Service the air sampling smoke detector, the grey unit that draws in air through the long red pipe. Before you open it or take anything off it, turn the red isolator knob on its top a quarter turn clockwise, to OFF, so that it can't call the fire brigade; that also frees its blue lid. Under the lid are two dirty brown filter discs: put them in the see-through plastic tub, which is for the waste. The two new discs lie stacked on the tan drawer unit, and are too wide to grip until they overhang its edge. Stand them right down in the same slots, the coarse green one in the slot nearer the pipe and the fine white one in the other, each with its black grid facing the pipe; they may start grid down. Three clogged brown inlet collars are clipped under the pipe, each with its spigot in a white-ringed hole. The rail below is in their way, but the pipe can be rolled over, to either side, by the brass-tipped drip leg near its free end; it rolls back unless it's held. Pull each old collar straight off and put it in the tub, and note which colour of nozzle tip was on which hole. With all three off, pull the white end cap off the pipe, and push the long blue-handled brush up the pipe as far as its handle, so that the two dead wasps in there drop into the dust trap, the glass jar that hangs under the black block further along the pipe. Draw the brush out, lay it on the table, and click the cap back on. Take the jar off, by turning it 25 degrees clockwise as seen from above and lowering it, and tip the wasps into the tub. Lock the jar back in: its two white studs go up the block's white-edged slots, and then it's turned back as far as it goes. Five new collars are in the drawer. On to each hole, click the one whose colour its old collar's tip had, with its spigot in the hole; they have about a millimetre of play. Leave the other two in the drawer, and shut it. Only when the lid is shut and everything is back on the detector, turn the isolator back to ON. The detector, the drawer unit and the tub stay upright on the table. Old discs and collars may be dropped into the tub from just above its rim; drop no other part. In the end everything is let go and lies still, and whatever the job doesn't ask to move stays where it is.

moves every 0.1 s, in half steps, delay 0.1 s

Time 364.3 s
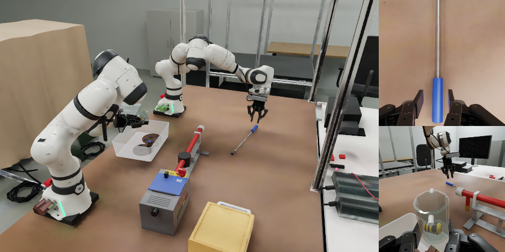C529 R440676589587522543544501410044e437580487 L609709650483595473415500553043e512596658

R496496514500496498490
R494498513
R492496515500496498490
R494496515500496498490
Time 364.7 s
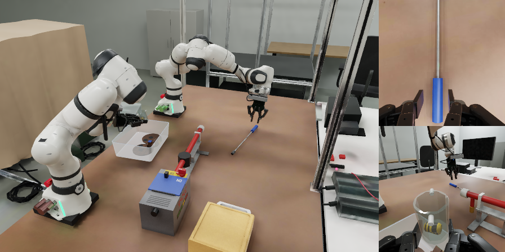C529 R438676592586522546547500412044e437580489 L609709650483595473415500553043e512596658

R496498510
hold
Re494494501
Re494492501
